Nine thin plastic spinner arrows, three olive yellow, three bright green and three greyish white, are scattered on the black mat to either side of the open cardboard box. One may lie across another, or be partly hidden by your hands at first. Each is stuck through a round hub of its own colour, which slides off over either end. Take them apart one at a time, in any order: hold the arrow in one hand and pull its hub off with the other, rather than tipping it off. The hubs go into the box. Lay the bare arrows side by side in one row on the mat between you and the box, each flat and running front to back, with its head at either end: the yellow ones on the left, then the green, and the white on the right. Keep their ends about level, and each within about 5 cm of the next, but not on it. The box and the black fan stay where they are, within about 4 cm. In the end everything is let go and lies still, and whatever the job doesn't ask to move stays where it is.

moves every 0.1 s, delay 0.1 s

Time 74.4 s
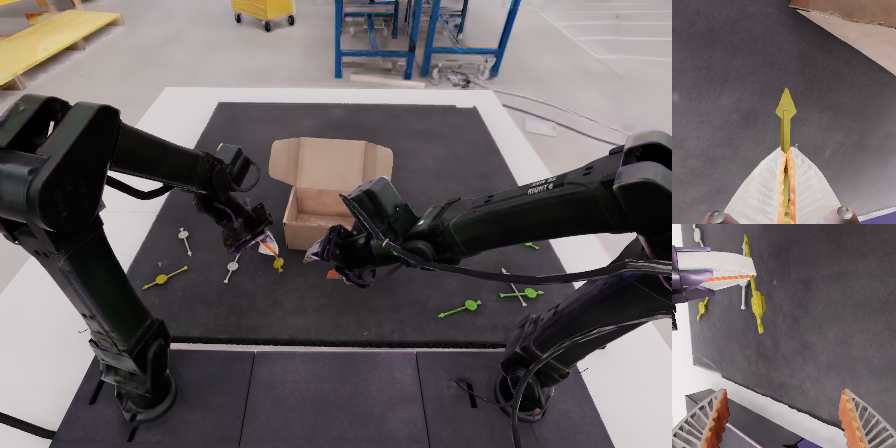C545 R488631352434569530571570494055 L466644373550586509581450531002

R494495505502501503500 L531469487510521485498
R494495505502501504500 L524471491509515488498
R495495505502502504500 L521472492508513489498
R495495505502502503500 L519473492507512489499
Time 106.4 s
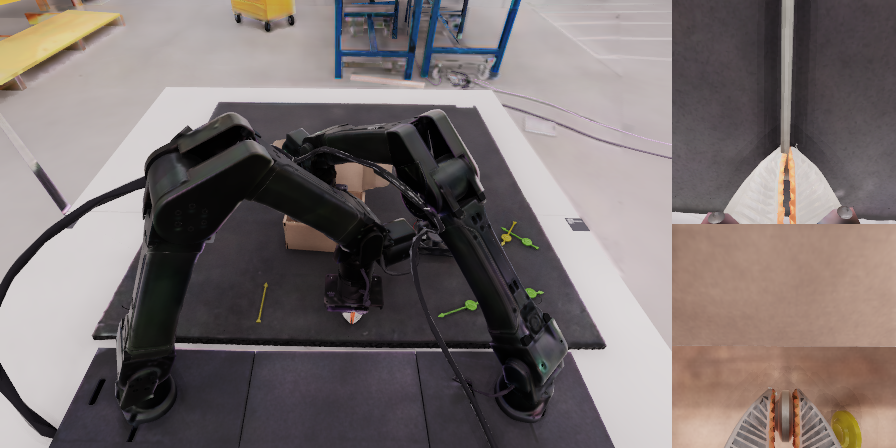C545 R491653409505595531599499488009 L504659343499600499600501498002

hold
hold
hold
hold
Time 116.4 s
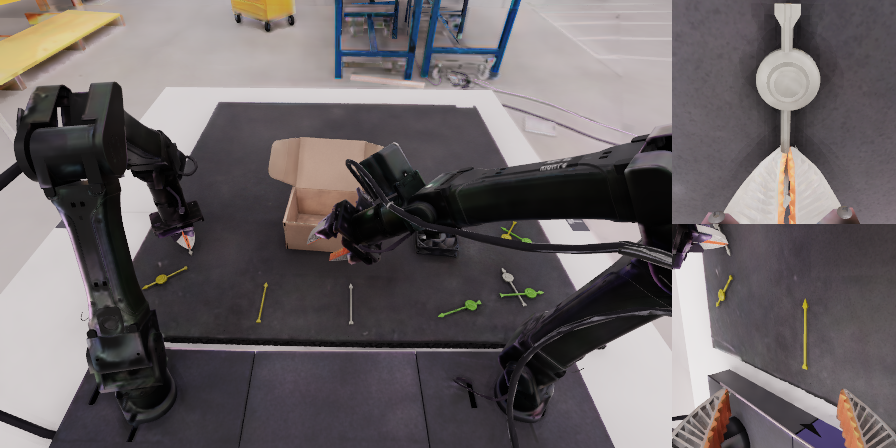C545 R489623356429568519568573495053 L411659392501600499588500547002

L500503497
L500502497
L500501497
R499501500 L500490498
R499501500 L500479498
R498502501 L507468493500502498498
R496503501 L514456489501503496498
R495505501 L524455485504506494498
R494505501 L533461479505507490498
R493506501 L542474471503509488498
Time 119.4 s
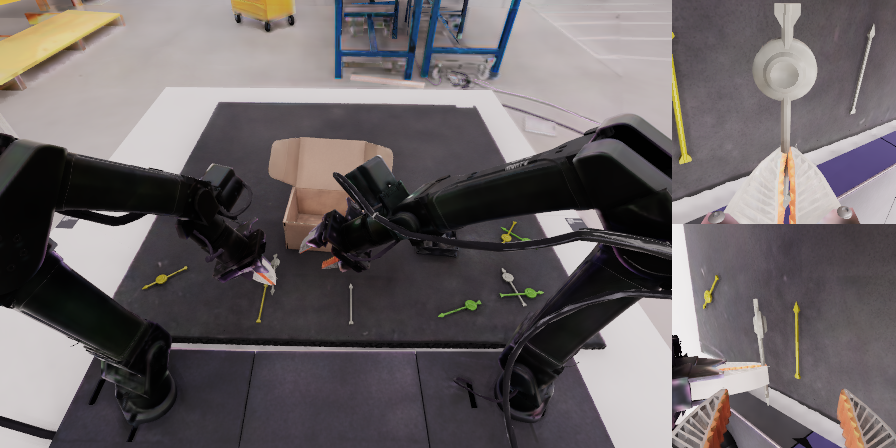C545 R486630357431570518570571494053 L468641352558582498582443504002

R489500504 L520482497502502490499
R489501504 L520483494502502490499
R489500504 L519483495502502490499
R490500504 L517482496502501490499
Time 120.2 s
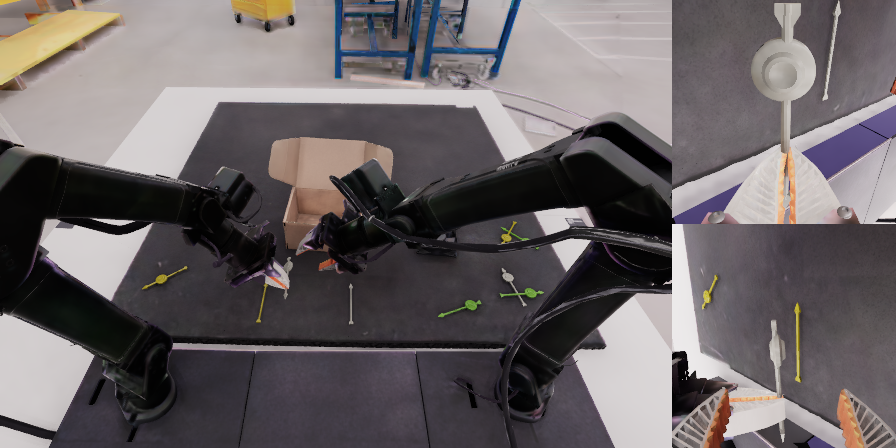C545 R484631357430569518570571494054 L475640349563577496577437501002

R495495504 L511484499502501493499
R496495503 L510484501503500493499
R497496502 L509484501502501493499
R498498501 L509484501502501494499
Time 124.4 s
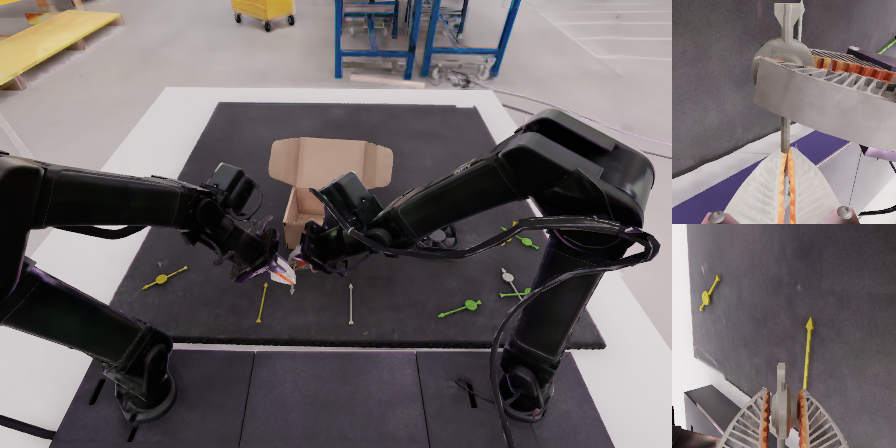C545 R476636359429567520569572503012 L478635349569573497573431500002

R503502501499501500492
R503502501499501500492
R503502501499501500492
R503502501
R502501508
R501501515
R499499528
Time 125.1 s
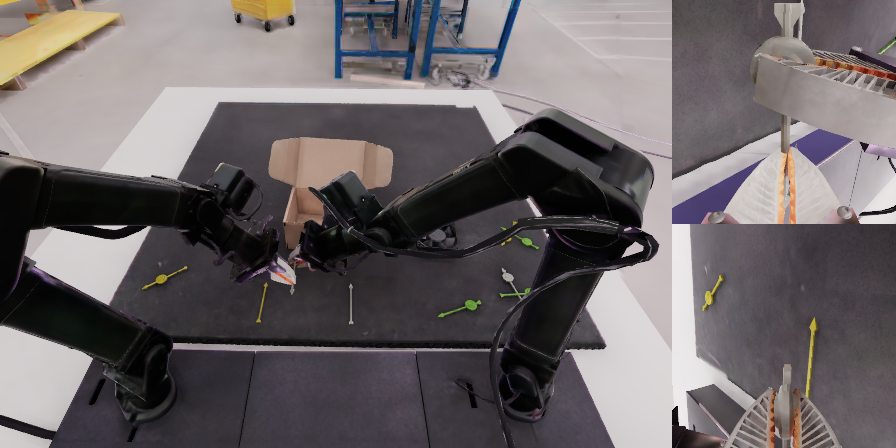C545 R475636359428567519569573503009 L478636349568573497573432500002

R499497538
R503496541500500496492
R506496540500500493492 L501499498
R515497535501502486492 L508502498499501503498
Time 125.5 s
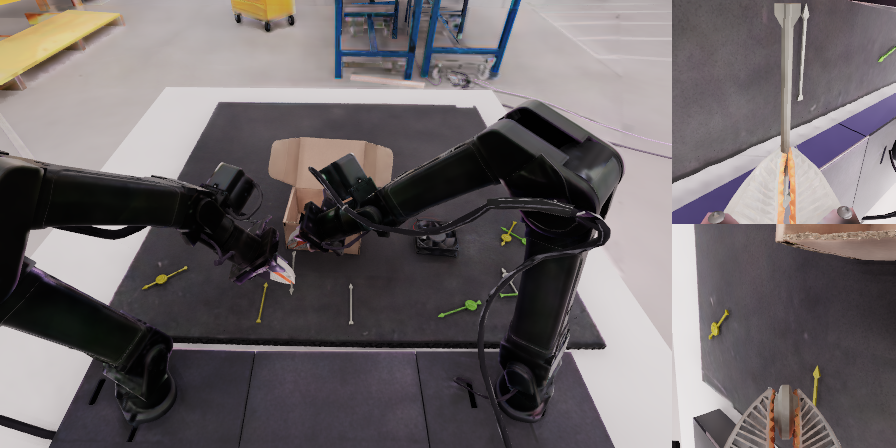C545 R474634373428566522568573502009 L477636349568574498574432500002

R523503528500504479492 L514505498499501507498
R531507525499506473492 L523510499500500514498
R536511527499509469492 L525517504500497520499
R541513528499510467492 L526521507501495524499
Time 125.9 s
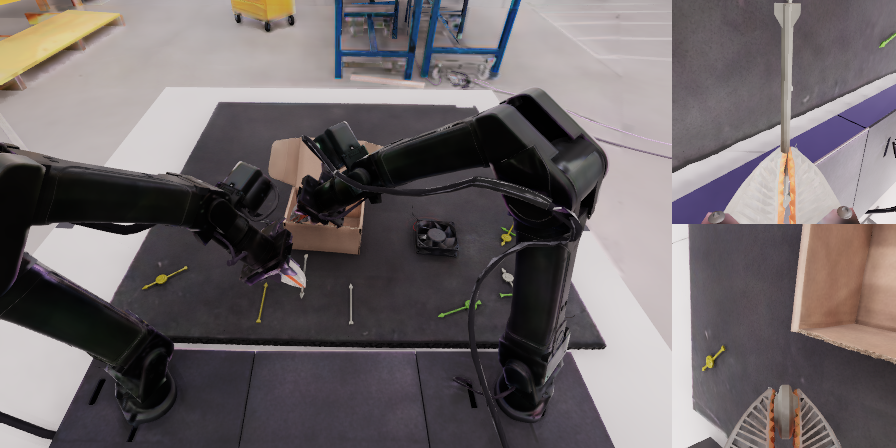C545 R476629384437573527576565503009 L484636346563577494577436495002

R545514527499510466492 L525522510502493526499
R547513527499510465492 L522523510502492527499
R548512527499510465492 L519525508502492529499
R547515526498509464492 L515527505501492531499
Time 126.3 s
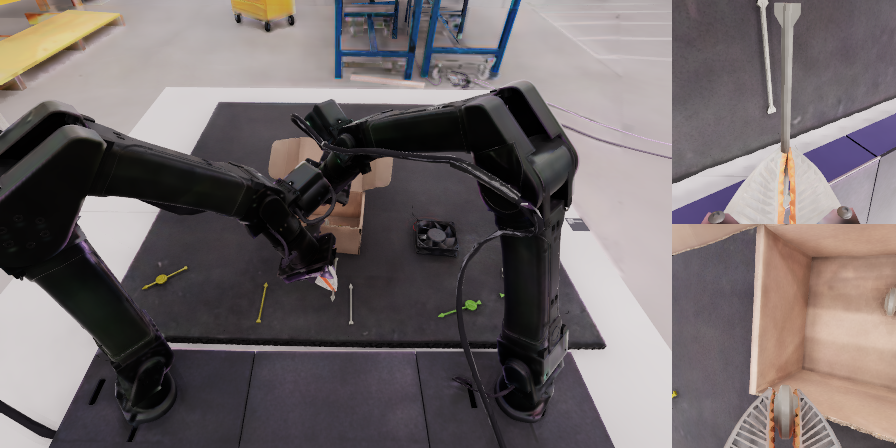C545 R482628396459585534590544497009 L498639347548588495587452492002

R547519525497509464492 L513527504501492531499
R544530520494507465492 L511527503502493532499
R541539515493506467492 L508527502502493532499
R536544505492504473492 L502530501502494530499
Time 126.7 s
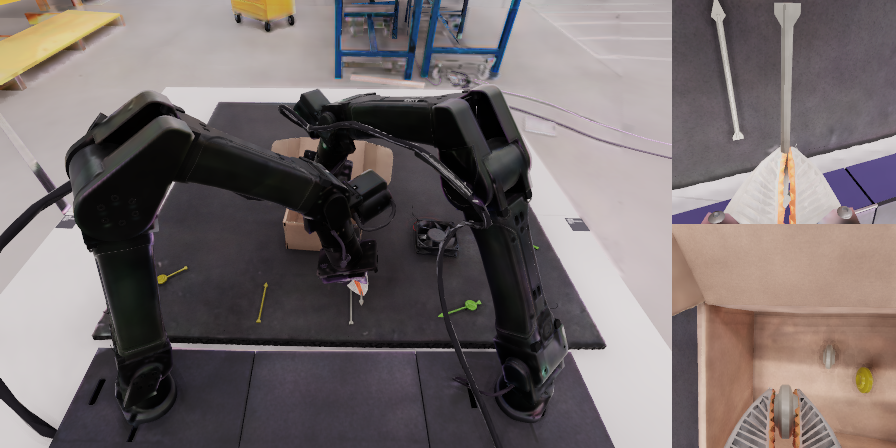C545 R488632407484592537597520491009 L511644348528596497596471493002

R531541499493503479492 L493532500501494527499
R526533496495502484492 L486531500501495525499
R521519498497502488492 L482524500501495520499
R519516498498502491492 L481522500501496516499
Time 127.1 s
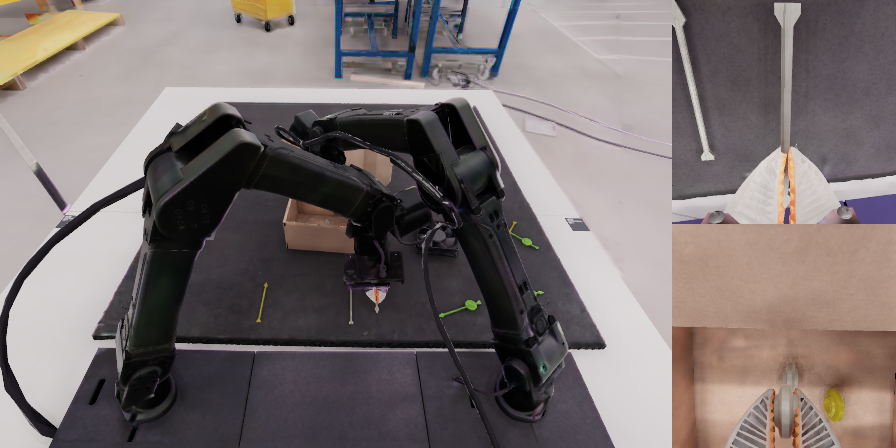C545 R491644409498595532599506490009 L516650348512599497599487495002

R517516498498502492492 L480521500501497513499
R517519497498502492492 L482522501501498512499
R518522496498502492492 L483523501501498512499
R517523497498502492492 L484523501502498511499
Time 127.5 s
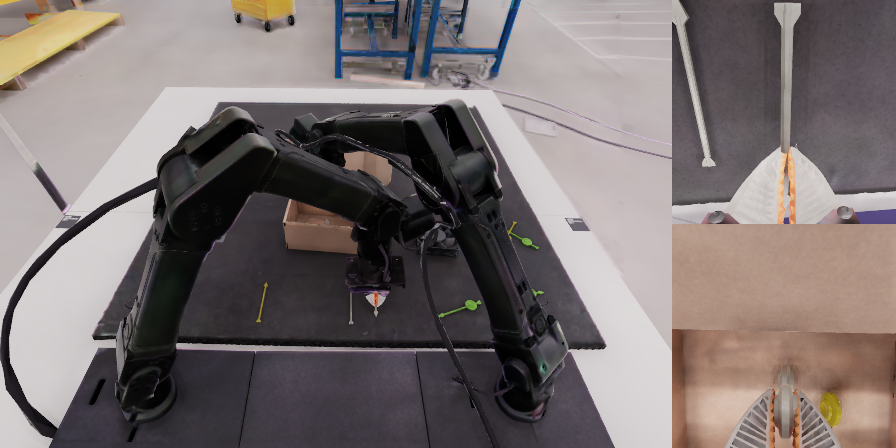C545 R492645409499595532599505489009 L516652348508600497600491496002

R517523497498502492492 L485522501502498510499
R516522498499502493492 L486521502502498509499
R516521498499502493492 L487522502502499509499
R516518498499502493492 L487521502502499509499
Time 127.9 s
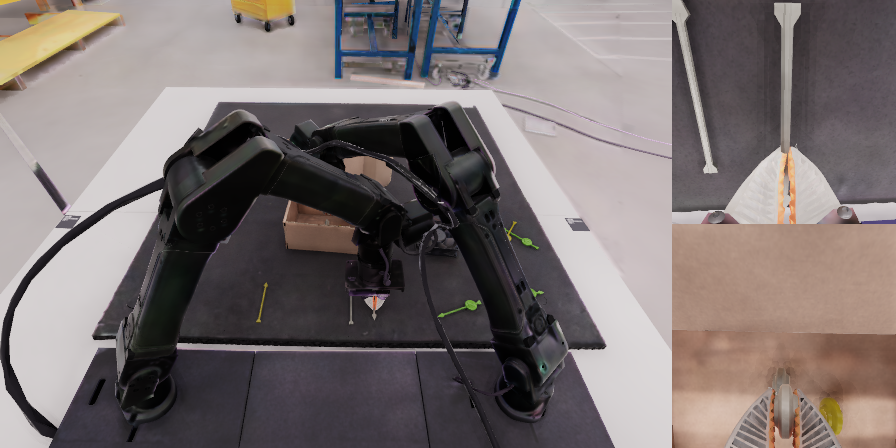C545 R492649408500595531599504489009 L515654348506600497600494497002

R515514498499502493492 L487519502503499509499
R516513498499502493492 L488516503503499508499
R516513497499502493492 L488515503503499507499
R516513497498502493492 L488515503503498507499
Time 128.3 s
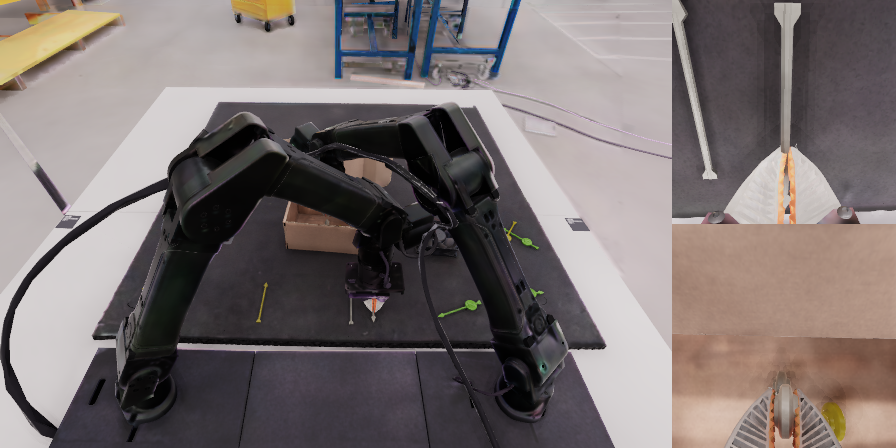C545 R492650409499595532599504489009 L515656347505600497600495497002

R517513496498502493492 L488515503502498508499
R515510497498501494492 L488514501502499507499
R512507497498501495492 L490510500501499506499
R506503498499500497492 L493503499501500503499
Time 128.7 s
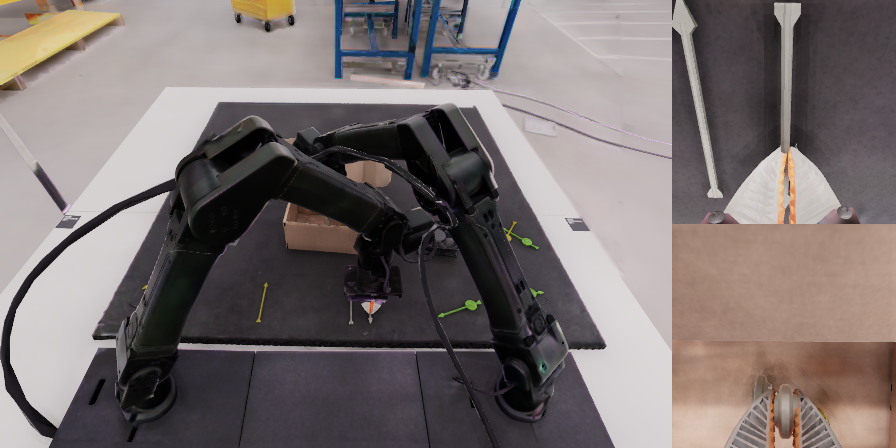C545 R495652408503595531599500488009 L513659348501600499600499497002

R503501497 L495501499
R501500497 L495501498
R500500497 L497500498
R500500497 L498500498
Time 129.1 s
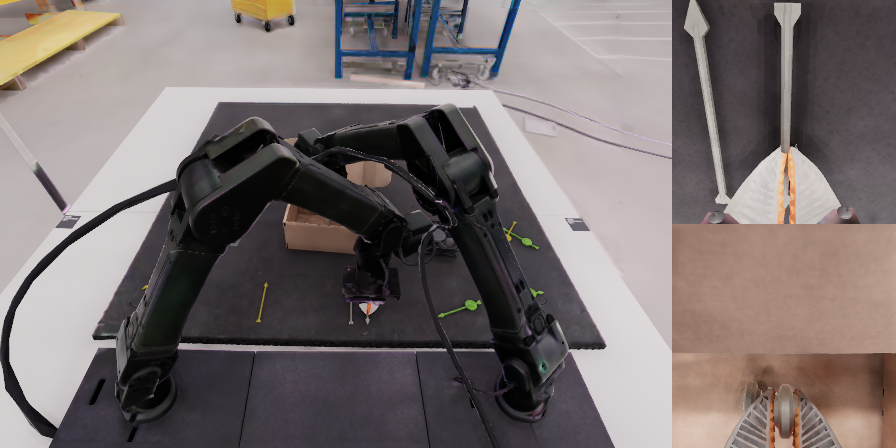C545 R496653409505595532599499488009 L512660348499600500600501498002

R500500497 L499499499
R500500498
R500499498
hold
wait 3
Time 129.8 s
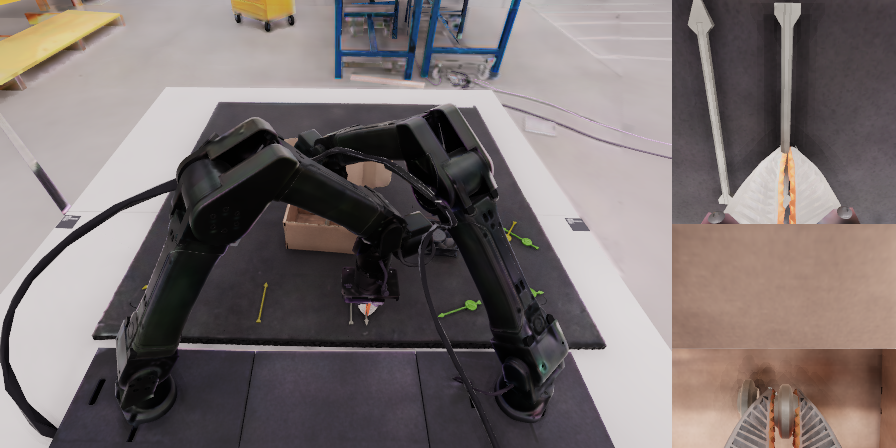C545 R496653408505595531599498488009 L512660348499600499600501498002

hold
hold
R499499500500500500514 L500498499499500500519
R499498500500500500514 L501498499499500500519
R499498500500500501511 L500498500499500500513
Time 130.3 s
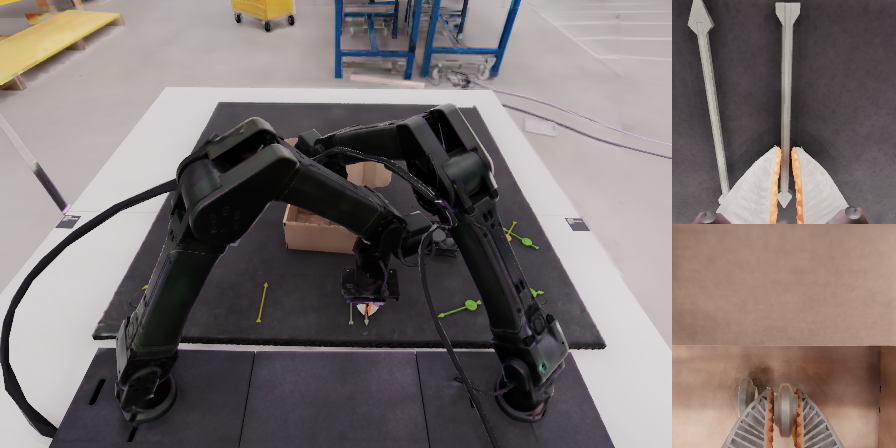C545 R496653408506595531599498488016 L512660348499600499600501498013

R499498501 L501498500
R498491501
R498485501
R498474501 L501487501
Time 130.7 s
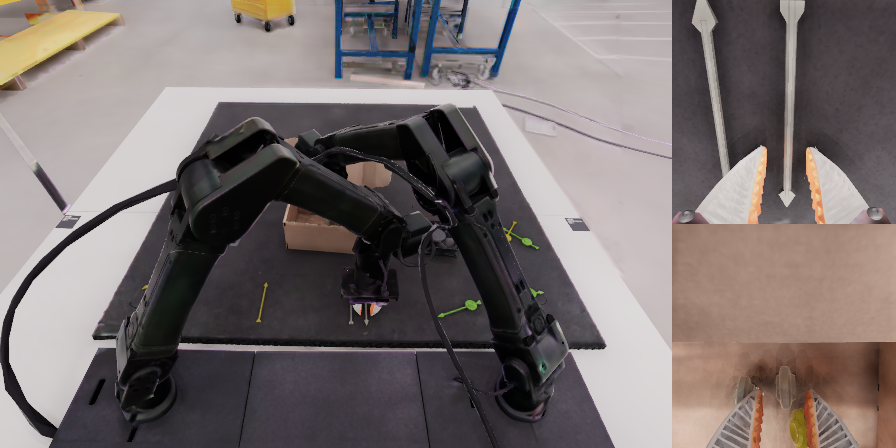C545 R497653408506595530599497488022 L511660348498600499600502498019

R497463503 L501476501
R494452505503500502500 L489471501500503499500
R494447505503500503500 L478468502501505498500
R496445502503500504500 L465475501501508498500
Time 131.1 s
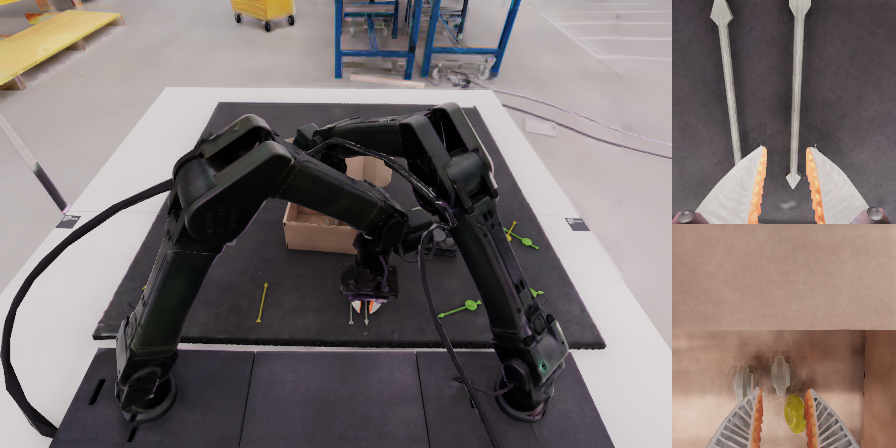C545 R497648408508596528599495488022 L510655348497600499600503496019

R498444499503500504500 L455487500500510500500
R497448492503500507500 L452496501500511501500
R495452488504500509500 L456499503500512500500
R494461482503500512500 L460498504501513497500
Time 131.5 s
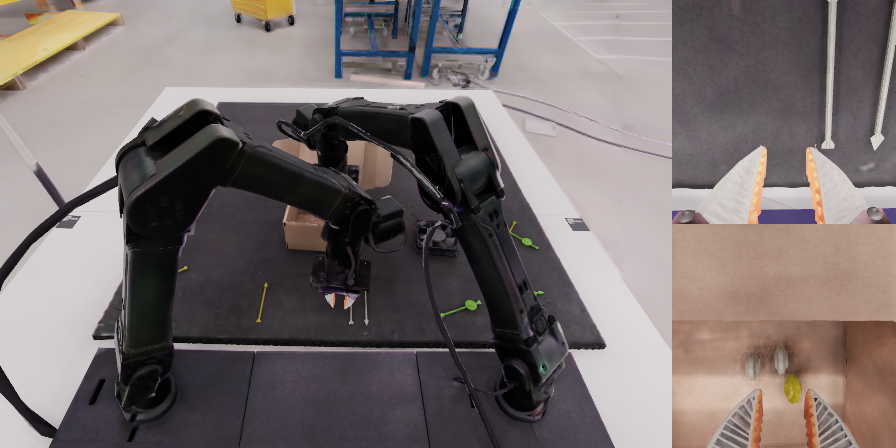C545 R497638407506595529599497488022 L496651346495600497599504489019

R493471477502500513500 L464497506502513495500
R489481476502500515500 L465497506503513495500
R483483478504500517500 L467497507503514495500
R479482481506500520500 L467498507503514495500
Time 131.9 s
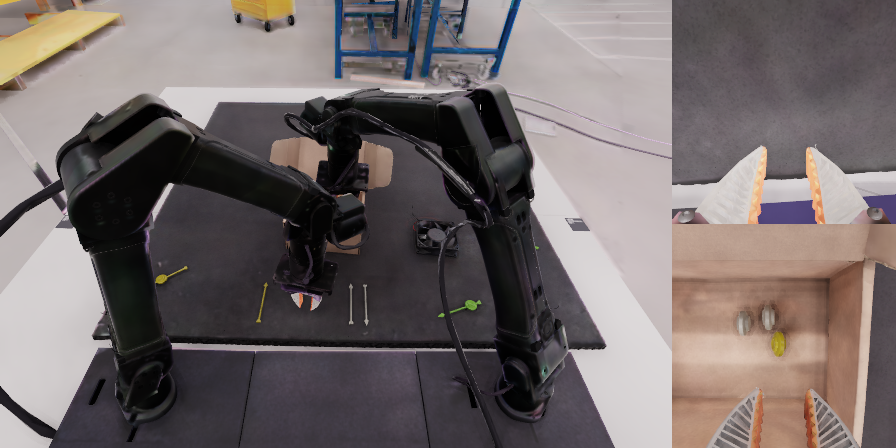C545 R500633398502596526599501489022 L481650345494600496598505479019

R476479484507500521500 L465499507503514495500
R476477485507501522500 L464499507503514495500
R475477486507501522500 L464499507503514495500
R476479485507501522500 L465499509503515496500
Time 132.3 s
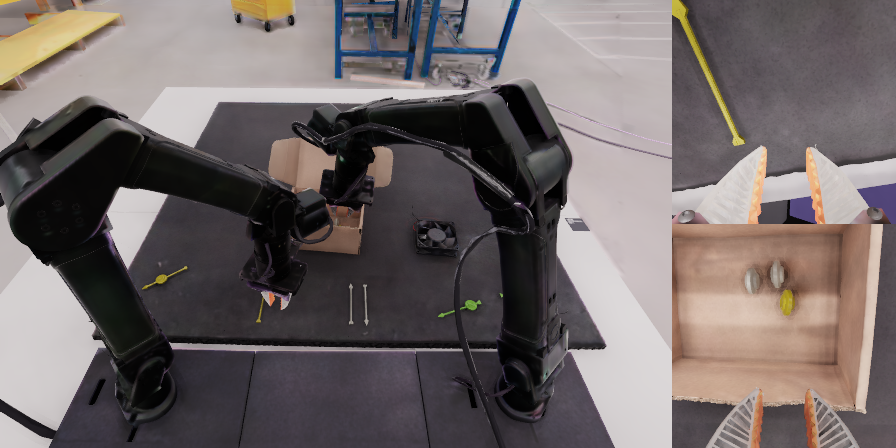C545 R500632389491596527599512490022 L467649346495600496595503469019

R476479484507500522500 L465500509503515496500
R475479484507500522500 L464500511503516496500
R475477485507500522500 L463500511503516497500
R475476485506500523500 L463500513502517497500
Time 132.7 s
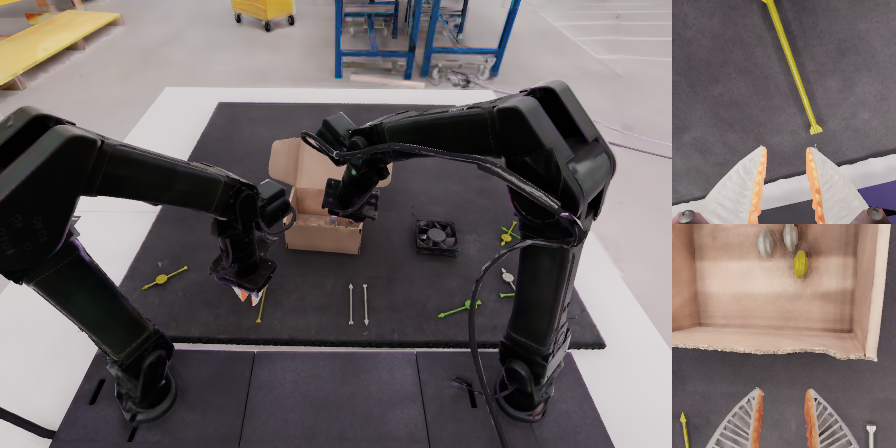C545 R499632381480594528597523490022 L454648348497600497592502461019

R475477484506500523500 L463500513502517498500
R476477484506500523500 L462501514501518498500
R475477483505500522500 L463501514501518499500
R475476483505500522500 L463500515501518499500
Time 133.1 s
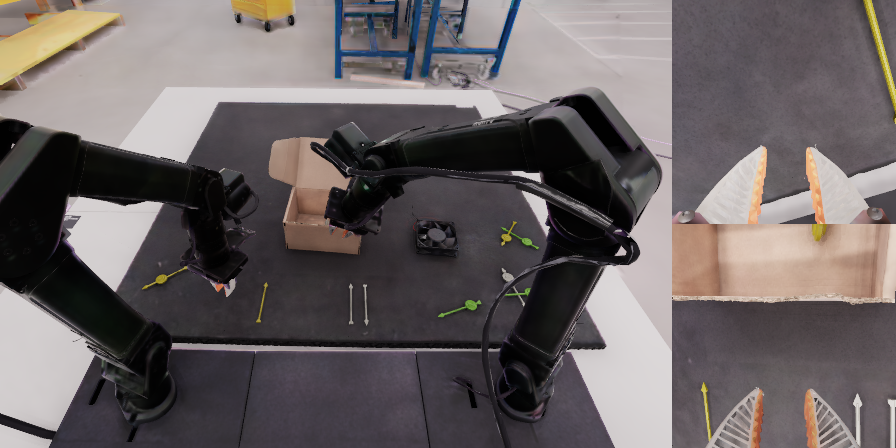C545 R497632374469591529593535491022 L441648353498600498588501452019

R476475483505500523500 L464500517501518499500
R477476482505500523500 L464499520501518499500
R477475483505500523500 L465498523501518499500
R476475483505499523500 L465498524501518499500
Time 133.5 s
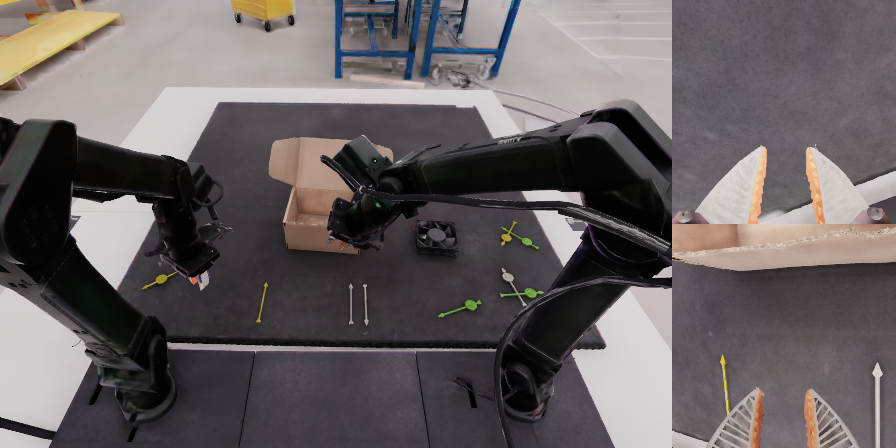C545 R496631366459586530589545491022 L429647357498600498582500442019

R476474482505499523500 L465498523501518499500
R478475490505499520500 L476499516501514499500
R478474491504500519500 L479500514501513499500
R479475492504500519500 L480500513500512499500
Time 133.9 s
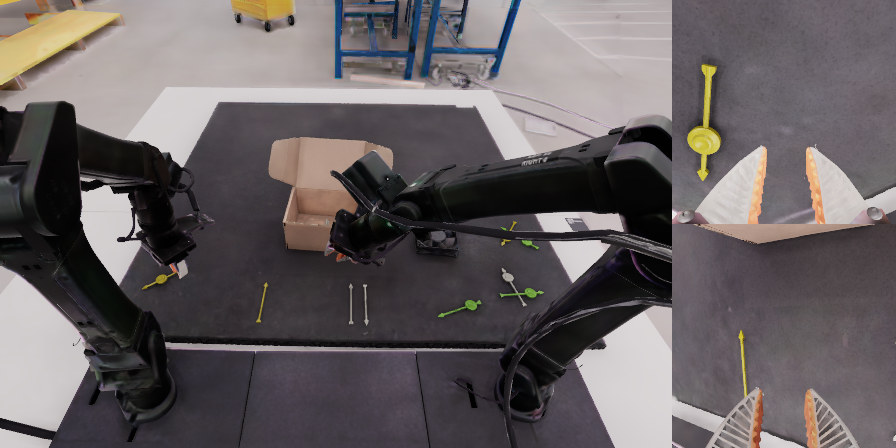C545 R495630359450581531583555492022 L419647362498600498574500433019

R480476489504499518500 L477500515500510499500
R481476493504499516500 L483500511500508499500
R481475496504499516500 L487500508500508499500
R482476496504499515500 L489501506500507498500
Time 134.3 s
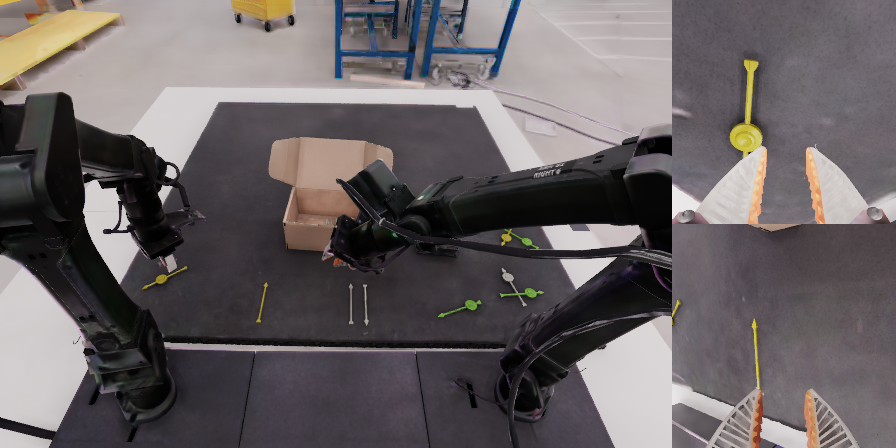C545 R493630356445577531580560492022 L413646366498600499569500428019

R483478494503499515500 L488501507500506498500
R483477495503499514500 L489501507500505498500
R484477496503499514500 L491501506500504498500
R484477496503499514500 L492501506500504498500
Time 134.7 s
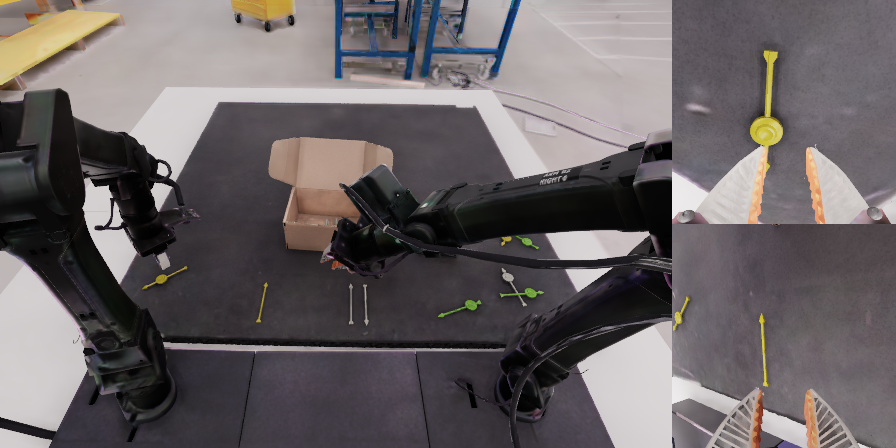C545 R493630354442575531577563492022 L409646368498600499566501425019

R484478496503498514500 L491501505500504498500
R484478496504498513500 L492502506500503498500
R484477498504498513500 L495502504500503498500
R484477499504499512500 L498502503
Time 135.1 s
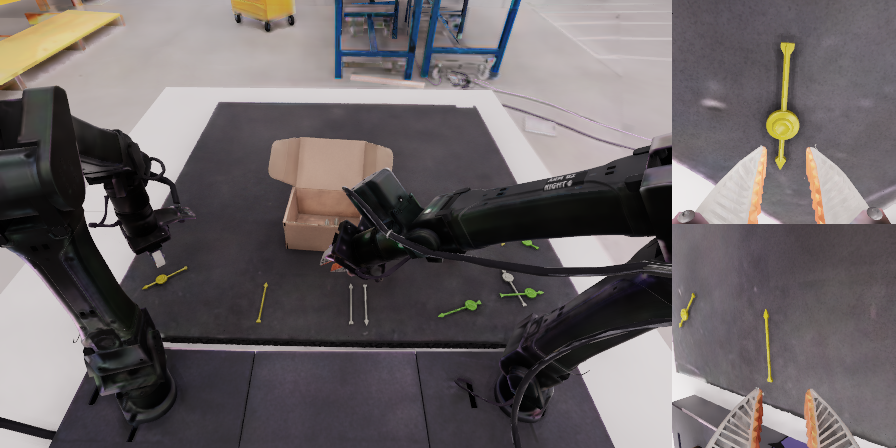C545 R493630352440574531576565492022 L406646369498600499564501423019

R485477501503499512500 L499502502
R486478501503499511500 L499502502
R486479501503499511500 L499502502
R486479501503499511500 L499502502
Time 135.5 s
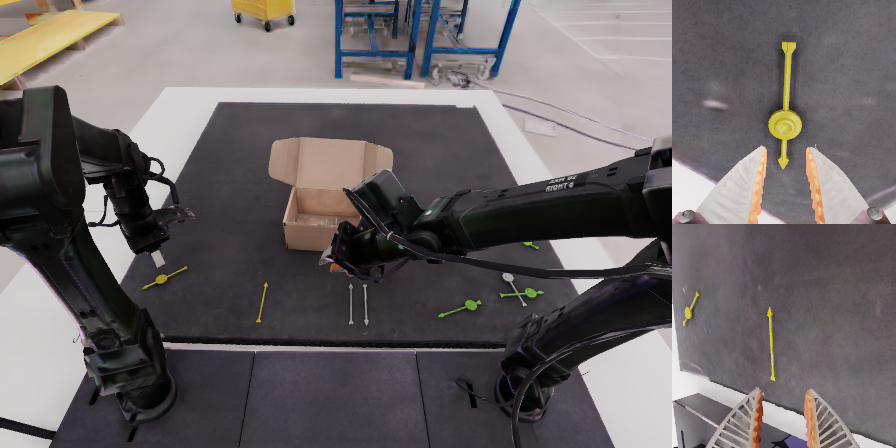C545 R492629352439573532575566492022 L406646369498600499563501422019

R487481501503499509500 L499501502
R490486501502499507500 L500501502
R494491501502499504500
R497495501
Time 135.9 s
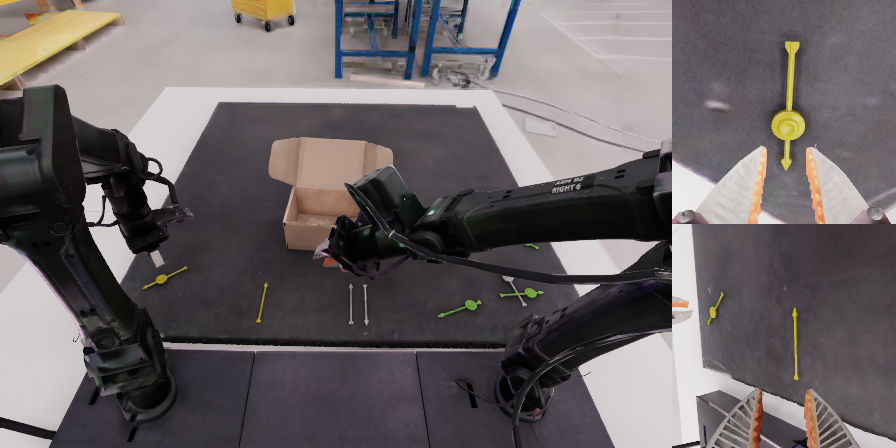C545 R489625352434568533570571494022 L406646369499600499563500422019

R499497501
hold
hold
hold
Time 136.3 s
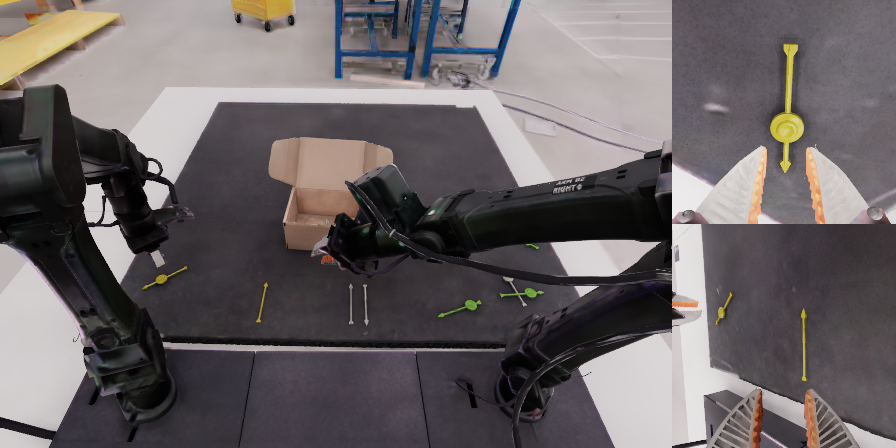C545 R489624352433566533569573495022 L406646369500600499562499422019

L504505503500500501512
L508510506500501501512
L512517509500502501506
L513520512
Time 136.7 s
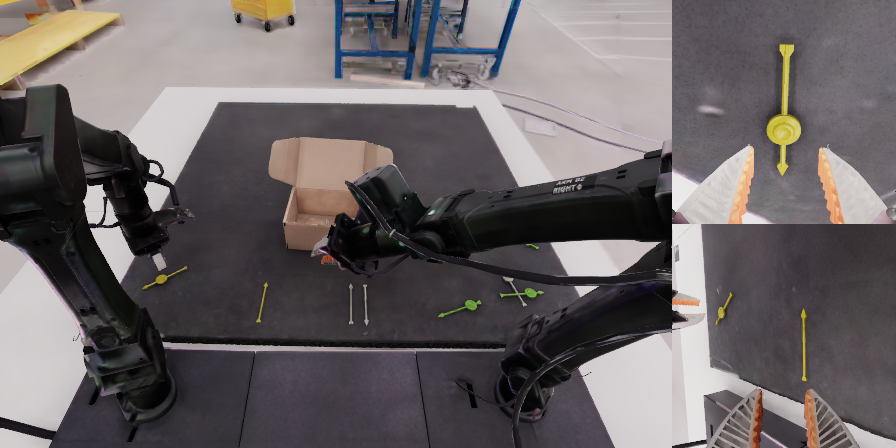C545 R489624352433566533569573495022 L407648369500600497562497422031

L513520513503501501500
L508515510503500501500
L505515506503499501500
L504515503
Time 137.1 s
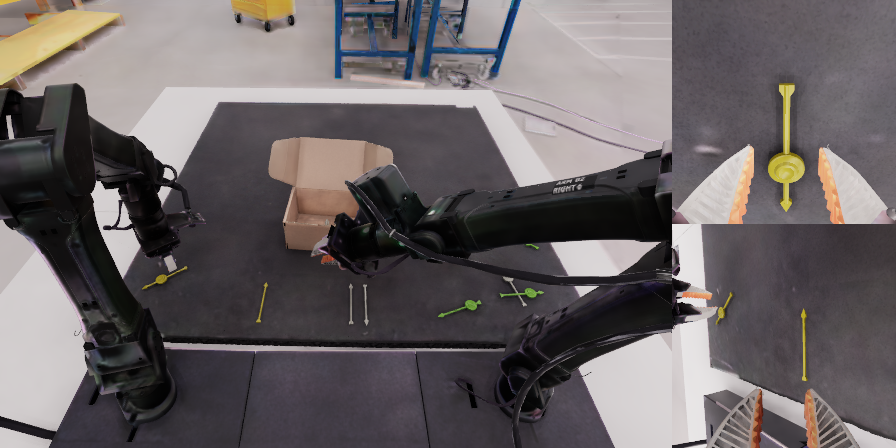C545 R489624352433566533569573495022 L409652372500600497560497420031

L504517501
L505516501
L505515501
L505515501
